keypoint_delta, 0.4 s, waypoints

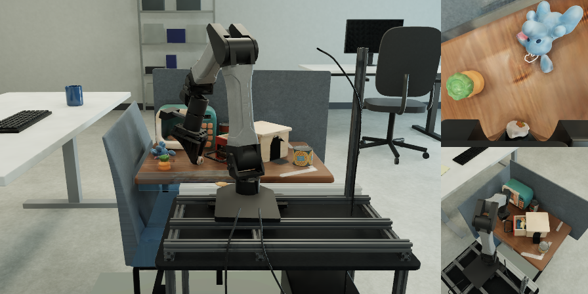R -80 383 1195, -29 95 6, 33 4 94, 30. Camera 402, 0 28 96, 100 0 0

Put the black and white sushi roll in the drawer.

R491490505511501529491498473
